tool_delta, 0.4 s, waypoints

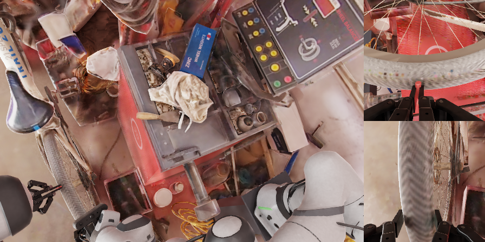R -120 1158 -22, -44 87 23, 77 23 59, 52. L -227 1068 101, 73 48 49, -48 -15 86, 7. Camera 924, 22 91 35, 97 -23 0

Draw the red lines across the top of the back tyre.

R500495508502501500459 L477499514499501499494
